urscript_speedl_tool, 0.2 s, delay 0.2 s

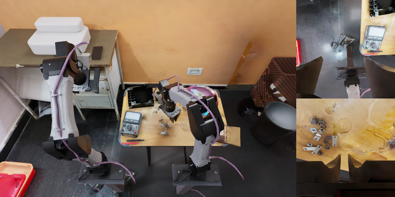R 115 858 443, 3 100 3, 82 -4 57, 15. L -284 593 457, 2 88 48, 100 1 -5, 87. Camera 905, -2 82 57, 100 3 0

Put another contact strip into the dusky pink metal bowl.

speedl(in_tool([-0.001, 0.000, 0.005, -0.01, 0.01, 0.00]), a=5) # right
rq_move(213) # right
speedl(in_tool([0.000, 0.000, 0.000, 0.00, 0.00, 0.00]), a=5) # left
rq_move(0) # left
